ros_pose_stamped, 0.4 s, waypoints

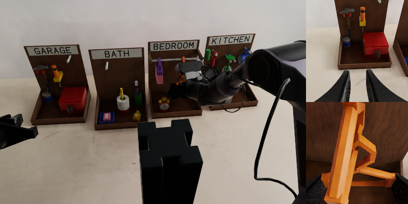R 527 -163 73, 84 17 -52, 20 -98 0, 78. L 278 300 189, 94 -1 -34, -1 -100 0, 19. Camera -132 -8 579, 76 -5 -65, -7 -100 0
right_pose: {position: {x: 0.5272, y: -0.1635, z: 0.0733}, orientation: {x: -0.867, y: -0.086, z: -0.489, w: 0.047}}
right_gripper: {position: 0.0782}
left_pose: {position: {x: 0.2777, y: 0.3000, z: 0.1893}, orientation: {x: 0.818, y: -0.002, z: 0.575, w: 0.001}}
left_gripper: {position: 0.0187}

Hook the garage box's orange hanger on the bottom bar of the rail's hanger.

right_pose: {position: {x: 0.5259, y: -0.1602, z: 0.0680}, orientation: {x: -0.864, y: -0.089, z: -0.493, w: 0.049}}
right_gripper: {position: 0.0676}
left_pose: {position: {x: 0.2776, y: 0.2998, z: 0.1891}, orientation: {x: 0.818, y: -0.003, z: 0.575, w: 0.002}}
left_gripper: {position: 0.0183}
